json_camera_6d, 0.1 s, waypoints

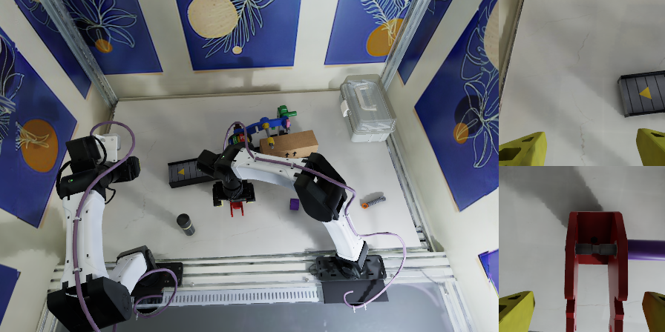R -48 117 947, 1 53 85, 99 -11 6, 74. L -375 -1 857, -5 -18 98, 99 -11 3, 60. Camera 941, -3 -53 -85
{"right": {"position": [-0.048, 0.117, 0.947], "rotation": [-0.127, -0.843, 0.522, 0.992, -0.112, 0.060], "gripper": 0.074}, "left": {"position": [-0.375, -0.001, 0.857], "rotation": [-0.104, -0.977, -0.187, 0.993, -0.112, 0.034], "gripper": 0.060}}

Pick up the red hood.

{"right": {"position": [-0.042, 0.133, 0.967], "rotation": [-0.128, -0.833, 0.538, 0.991, -0.125, 0.042], "gripper": 0.074}, "left": {"position": [-0.375, -0.001, 0.857], "rotation": [-0.103, -0.977, -0.188, 0.994, -0.110, 0.024], "gripper": 0.060}}
